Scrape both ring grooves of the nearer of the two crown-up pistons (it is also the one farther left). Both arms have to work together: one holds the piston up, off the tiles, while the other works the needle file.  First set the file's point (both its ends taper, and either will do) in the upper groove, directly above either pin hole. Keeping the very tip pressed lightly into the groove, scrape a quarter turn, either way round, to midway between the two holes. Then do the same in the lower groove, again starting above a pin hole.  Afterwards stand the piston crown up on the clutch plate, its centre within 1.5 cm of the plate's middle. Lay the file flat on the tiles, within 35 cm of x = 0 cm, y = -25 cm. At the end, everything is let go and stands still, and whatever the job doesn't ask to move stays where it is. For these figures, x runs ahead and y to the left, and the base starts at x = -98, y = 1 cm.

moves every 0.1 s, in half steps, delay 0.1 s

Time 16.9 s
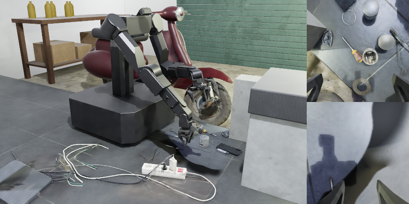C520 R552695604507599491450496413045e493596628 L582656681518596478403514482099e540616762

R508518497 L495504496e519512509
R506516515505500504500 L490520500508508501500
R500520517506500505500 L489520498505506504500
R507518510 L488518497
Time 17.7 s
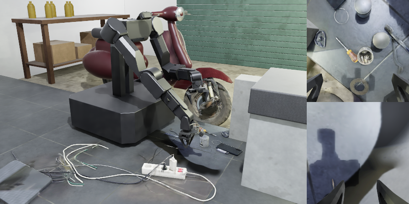C520 R553700606503600495451497413045e494602629 L579659679514597480401512488099e544620762

R502522503 L499512508
R499522498 L495512504
R497520512504500505500 L487522499505504506500e527506503
R497520512504500505500 L489518498504504505500e534500505
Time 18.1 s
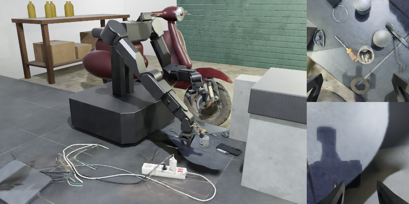C520 R553703608502600496451497413045e495604630 L578661679513598482401511489099e547621763

R502522509 L502512506506504498500
R502520503 L502508506
R490520517503500500500 L480534497510508507500
R479520535 L470558492517514513500e529494479
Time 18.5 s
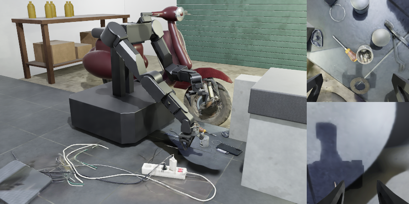C520 R553705610500600498452498413045e494608631 L578663680512598484401511492099e551621763

R482520530499500496500 L474554492515512511500e532486479
R472512543 L482556503518510507500
R475494543 L486562508516508508500
R477494549495500494500 L479568505515508511500
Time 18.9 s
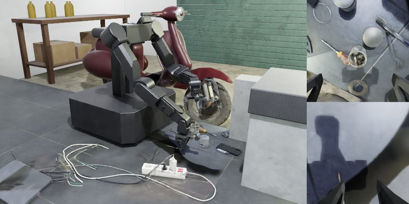C520 R547708617498600501450500413045e483621639 L574671677506599491400506502099e555620759

R476504545 L482550503513504508500e517492480
R482500533 L482540493508502507500e519490479
R485492523e462522513 L491534494505504504500
R483494525e461520511 L495536504507500502500
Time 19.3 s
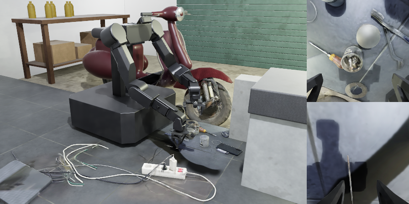C520 R543707625499600501450500414045e474629648 L572680677502600496400503506099e558618756

R473506525 L490536507507500502500
R472508516 L486528501505502504500
R479504508 L486524498505502504500e509498486
R483504507 L488520494e512494486
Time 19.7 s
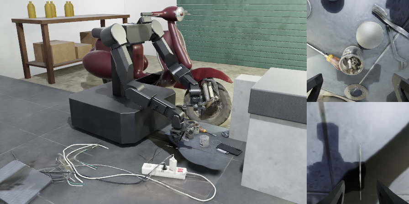C520 R541707631501600501451501413045e470631652 L572685678501600498400501507099e558618755

R482506509 L493516498
R479508513e476510495 L497518502
R479506513e475508493 L494522505505500504500
R481506504 L492518503505500504500
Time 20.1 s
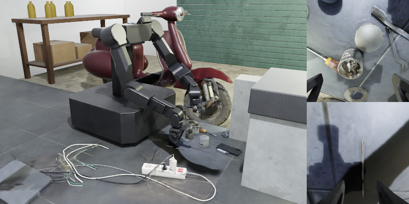C520 R540706634501600500450501413045e468632653 L571687678501600498400501508099e560617753

R484508495 L492510499
R486508495 L490504493
R486508495 L490502493
R486508495 L490502493
R486508495 L490502493
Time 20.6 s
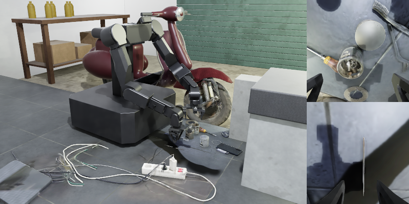C520 R539706634501600500451500413045e466632652 L572688679501600499400501508099e560617753

R488508497 L491504494
R493506500 L496504498
R498504501 L498504501
hold
